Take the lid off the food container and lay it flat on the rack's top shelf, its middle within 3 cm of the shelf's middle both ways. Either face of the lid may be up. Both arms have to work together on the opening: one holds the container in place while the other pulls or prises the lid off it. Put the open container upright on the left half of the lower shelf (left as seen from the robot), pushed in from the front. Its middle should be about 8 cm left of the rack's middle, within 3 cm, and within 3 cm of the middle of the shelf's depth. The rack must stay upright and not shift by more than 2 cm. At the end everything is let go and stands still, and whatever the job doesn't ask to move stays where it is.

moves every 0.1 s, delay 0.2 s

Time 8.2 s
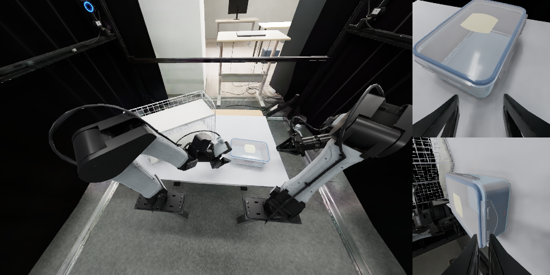C551 R583622330417554515553584489014 L523631325581552525529500404050

R501499496
R500500497
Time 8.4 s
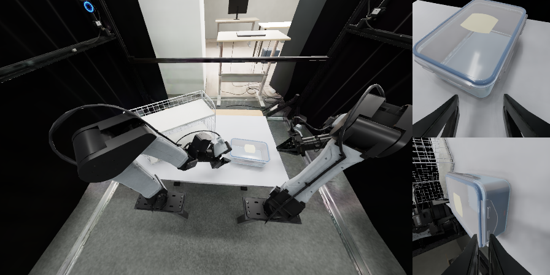C551 R583622329417553516552585489014 L523631325582552525529500404050

R499500497
R499500498
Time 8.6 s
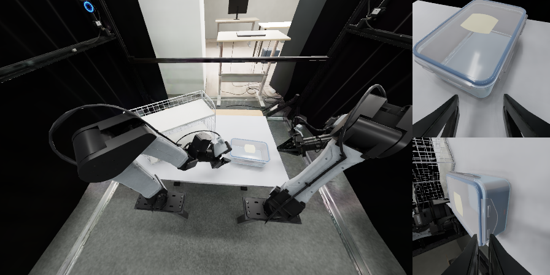C551 R583622329417553516552585490014 L523631325582552525529500404050

R499500498
R499500498
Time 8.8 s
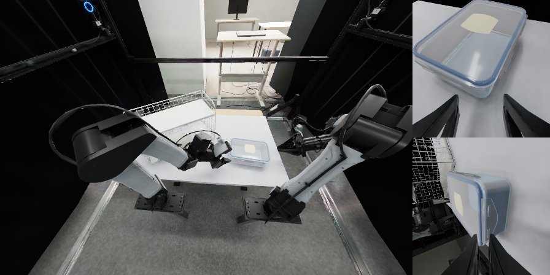C551 R583622329417553516552585490014 L523631325582552525529500404050

R499500498
R499500498
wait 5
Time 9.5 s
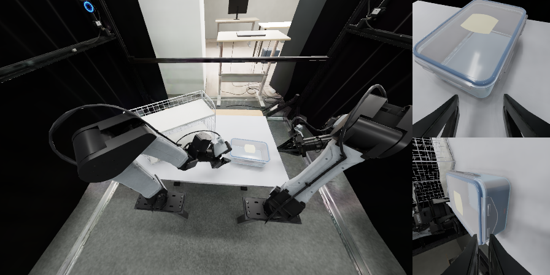C551 R583622329417553516552585490014 L523631325582552525529500404050

hold
hold
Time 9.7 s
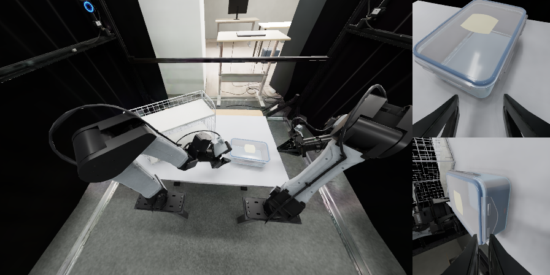C551 R583622328417553515552585490014 L523631325582552525529500404050

R496503501 L503504502
R492507501 L507507505
R486511502 L511513507
R482512504 L512517508
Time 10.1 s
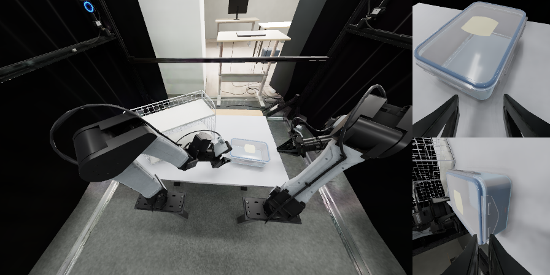C551 R582623328416552515551585489014 L524630326582551525529501404050

R480506507 L513516509
R481500510 L512515509
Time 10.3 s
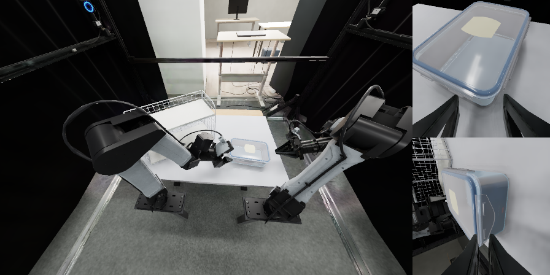C551 R580627327416553514552585488014 L527632327583551525528501404050

R487496510 L511510505
R491495510502502500500 L510507501
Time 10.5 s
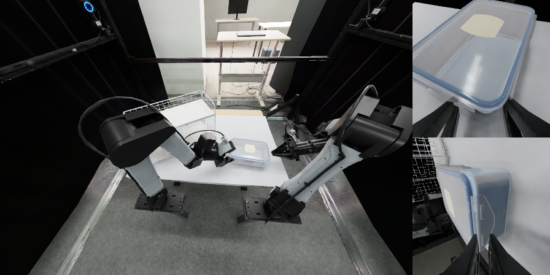C551 R577628327416553513552585488014 L529634329582551525528501404050

R492495509 L510505498
R490495508 L512505496
